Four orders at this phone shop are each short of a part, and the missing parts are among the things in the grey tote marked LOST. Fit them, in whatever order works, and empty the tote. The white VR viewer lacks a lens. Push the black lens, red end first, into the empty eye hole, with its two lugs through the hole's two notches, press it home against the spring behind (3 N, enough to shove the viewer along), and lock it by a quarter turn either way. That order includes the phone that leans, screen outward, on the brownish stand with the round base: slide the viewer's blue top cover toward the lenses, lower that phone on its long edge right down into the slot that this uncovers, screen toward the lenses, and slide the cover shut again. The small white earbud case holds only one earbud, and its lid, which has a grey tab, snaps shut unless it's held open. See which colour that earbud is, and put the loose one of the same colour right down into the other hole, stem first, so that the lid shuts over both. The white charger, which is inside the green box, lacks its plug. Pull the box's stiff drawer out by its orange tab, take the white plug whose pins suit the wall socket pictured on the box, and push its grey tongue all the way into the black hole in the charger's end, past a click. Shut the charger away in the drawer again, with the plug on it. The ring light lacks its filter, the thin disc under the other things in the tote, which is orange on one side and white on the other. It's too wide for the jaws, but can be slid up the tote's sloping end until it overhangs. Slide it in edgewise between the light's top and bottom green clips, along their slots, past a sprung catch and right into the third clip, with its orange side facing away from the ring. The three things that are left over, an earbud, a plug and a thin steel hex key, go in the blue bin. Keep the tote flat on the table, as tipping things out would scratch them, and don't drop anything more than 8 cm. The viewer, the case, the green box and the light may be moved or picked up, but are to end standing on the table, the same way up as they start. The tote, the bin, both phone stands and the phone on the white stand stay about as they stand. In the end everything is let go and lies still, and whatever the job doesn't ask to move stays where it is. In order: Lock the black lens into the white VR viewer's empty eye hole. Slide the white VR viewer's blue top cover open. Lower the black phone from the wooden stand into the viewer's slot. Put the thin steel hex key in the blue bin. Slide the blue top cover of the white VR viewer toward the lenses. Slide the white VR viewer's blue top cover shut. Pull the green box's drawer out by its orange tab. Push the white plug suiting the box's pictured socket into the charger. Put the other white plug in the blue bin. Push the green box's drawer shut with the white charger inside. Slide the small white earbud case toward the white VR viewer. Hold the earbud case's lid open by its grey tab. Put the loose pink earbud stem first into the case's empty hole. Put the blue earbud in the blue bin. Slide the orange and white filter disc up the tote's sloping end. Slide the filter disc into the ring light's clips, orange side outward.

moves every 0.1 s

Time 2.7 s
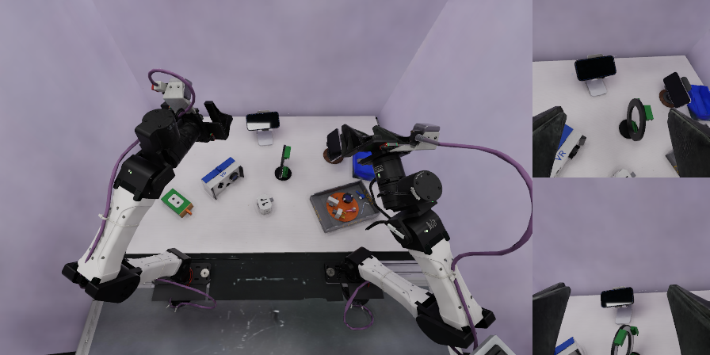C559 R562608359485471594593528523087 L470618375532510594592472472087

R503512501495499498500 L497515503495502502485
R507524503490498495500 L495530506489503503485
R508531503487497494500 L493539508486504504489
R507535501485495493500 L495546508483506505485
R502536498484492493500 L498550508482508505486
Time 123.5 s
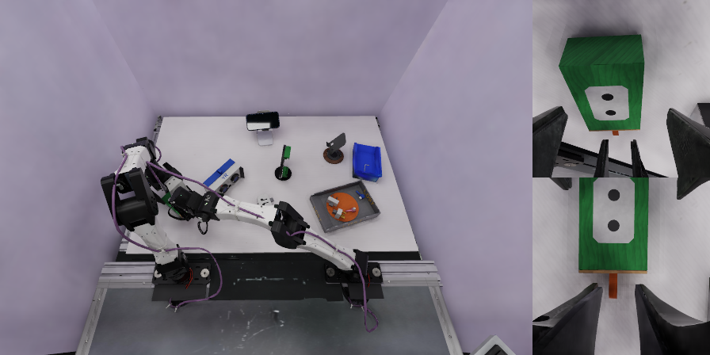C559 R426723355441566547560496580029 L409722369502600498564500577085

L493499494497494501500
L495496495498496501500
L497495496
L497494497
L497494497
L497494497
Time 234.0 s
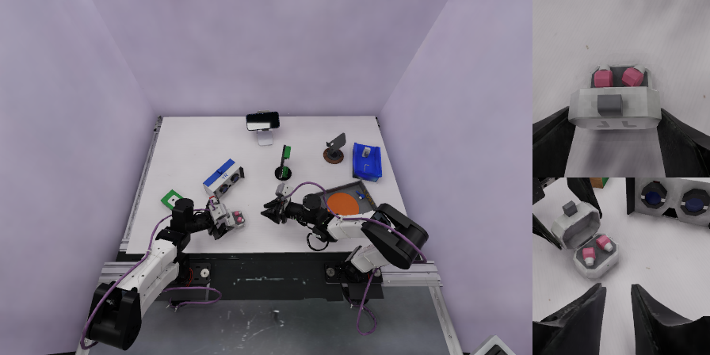C559 R502708349407516534535505593022 L471720344581540544544508411067

R551524506490506478500
R552527505489506477500
R551524504489506478500
R549518505490505480500
R549512507491505481500
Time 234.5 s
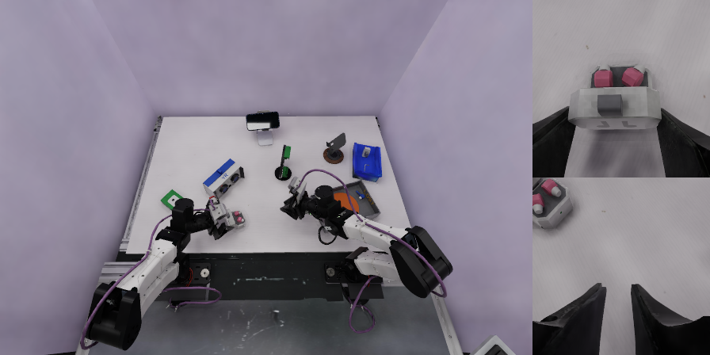C559 R521713356419539544549503587022 L471720344581540544544508411067

R549510506491505481500
R548509504491504482500
R548508502491504482500
R548508502491505483500
R548506502491505483500
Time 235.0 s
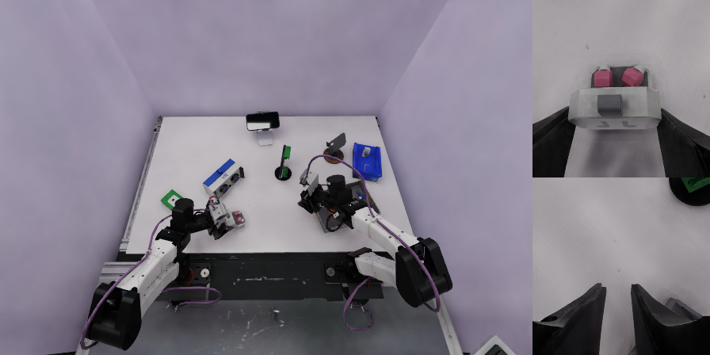C559 R538716362434557549559499581022 L471720344581540544544508411067

R549505503492505483500
R550504504492506483500
R550506504492506483500
R550508504491507483500
R551507504491507483500
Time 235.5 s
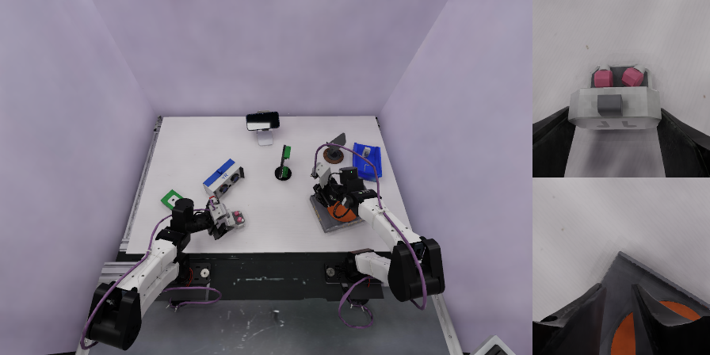C559 R556717368452570552567491573022 L471720344581540544544508411067

R550505504491507483500
R550504505491507483500
R550503505491507483500
R550504504491507484500
R551503504492508484500
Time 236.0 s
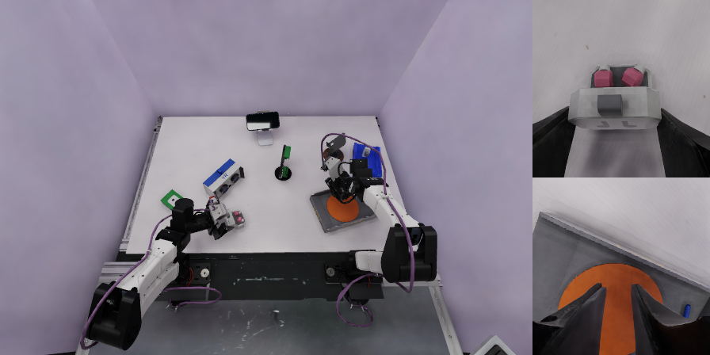C559 R574719373473581552573482566022 L471720344581540544544508411067

R551502504492508484500
R547501503492507485500
R536500501493505488500
R531499499493504490500
R527499497494503491500
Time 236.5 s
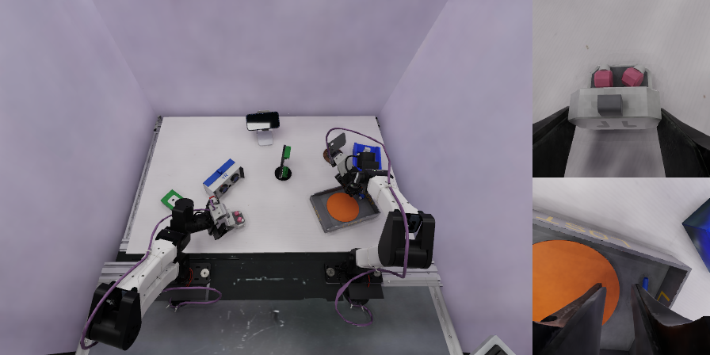C559 R588720378491586550575473560022 L471720344581540544544508411067

R526499498494504492500
R523499497494503493500
R519498497495503495500
R517498496495502496500
R516498495495502496500
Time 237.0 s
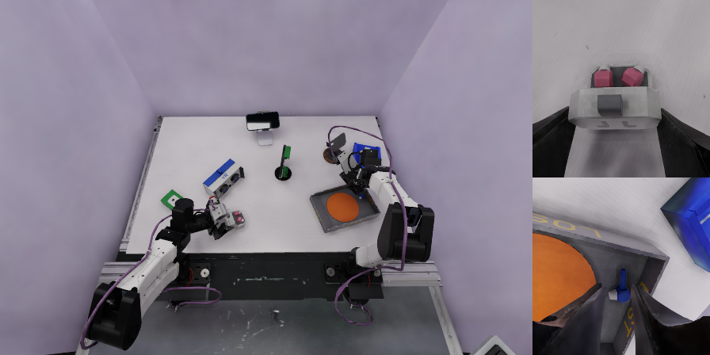C559 R595720380499588548576469557022 L471720344581540544544508411067

R515498495495502497500
R514498495495502497500
R513498495495502497500
R510498494496501498500
R507498493496500499500
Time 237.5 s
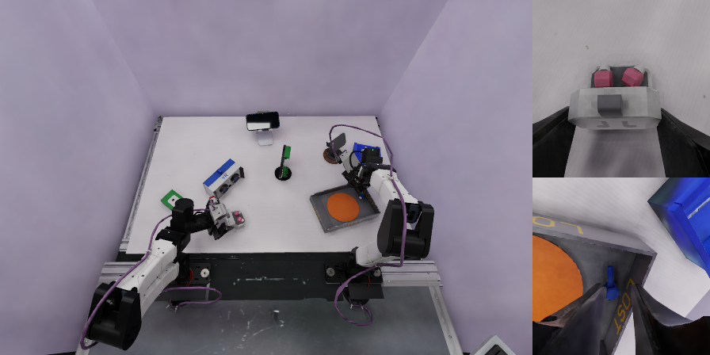C559 R598720381503588547576467556022 L471720344581540544544508411067

R505497492496500500500
R505497493496500500500
R504497493496500500500
R504497493496500500500
R503499493496500500500
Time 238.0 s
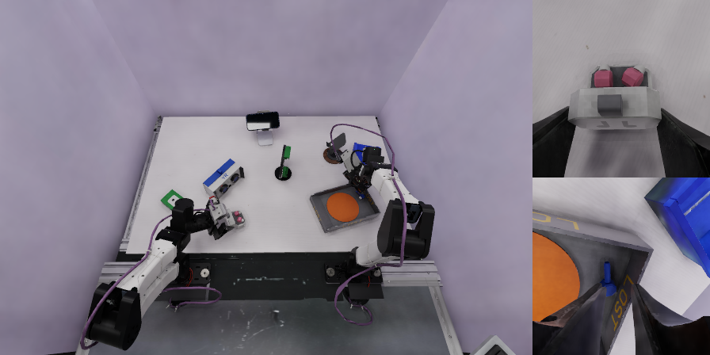C559 R599720380504589546576467556022 L471720344581540544544508411067

R502500493497500500500
R500501495
R500501498
hold
hold
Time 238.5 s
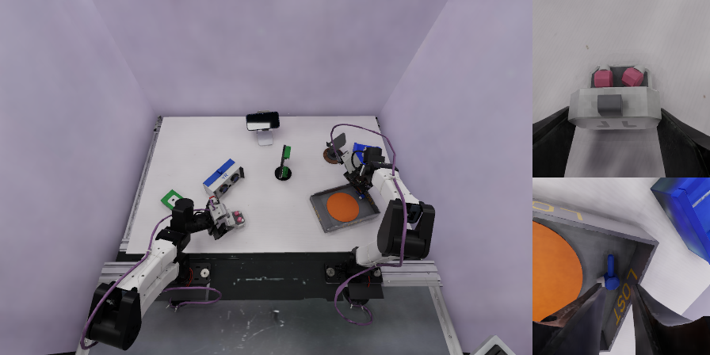C559 R599720378504590544576469557022 L471720344581540544544508411067

hold
R500505502495502496500
R501510502490504492500
R502515503485507490500 L500500500500500500514
R502518500483508489500 L500500500500500500513
R502519496487508491500 L494492497500500500512
